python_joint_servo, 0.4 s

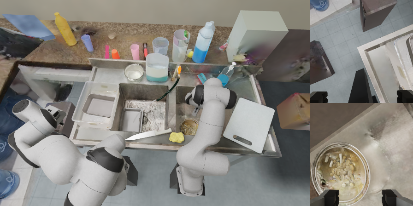R joints -10 54 -1 -112 9 151 -35, 507 -347 -109, -22 9 -97, 85 -47 -24, 49. L joints 43 -44 24 -159 18 116 30, 119 547 313, 0 0 -100, 93 -37 0, 78. Camera -178 -27 1195, 50 3 -87, 6 -100 0
right.servo_j([-0.166, 0.939, -0.023, -1.949, 0.149, 2.639, -0.602])
right.gripper.move(0.049)
left.servo_j([0.753, -0.766, 0.420, -2.777, 0.321, 2.030, 0.517])
left.gripper.move(0.078)

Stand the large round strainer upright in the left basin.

right.servo_j([-0.190, 1.083, -0.003, -1.835, 0.110, 2.661, -0.682])
left.servo_j([0.752, -0.766, 0.422, -2.777, 0.321, 2.030, 0.517])
